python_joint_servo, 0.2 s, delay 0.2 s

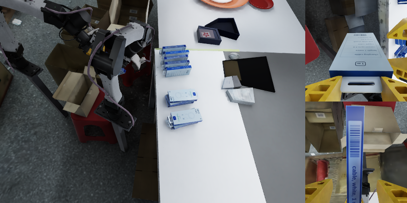R joints 3 91 68 -80 -36 72, 222 -200 149, -21 57 -79, -95 -31 3, 48. L joints -62 99 79 -32 9 -80, 195 -108 175, 16 -61 -78, 20 -75 63, 40. Camera -275 -604 865, 46 17 -87, 47 -88 7
right.servo_j([0.052, 1.589, 1.185, -1.395, -0.620, 1.255])
right.gripper.move(0.048)
left.servo_j([-1.085, 1.734, 1.381, -0.557, 0.158, -1.393])
left.gripper.move(0.040)

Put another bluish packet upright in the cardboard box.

right.servo_j([-0.105, 1.765, 1.480, -1.405, -0.397, 0.986])
right.gripper.move(0.044)
left.servo_j([-1.186, 1.762, 1.527, -0.910, 0.197, -0.859])
left.gripper.move(0.035)
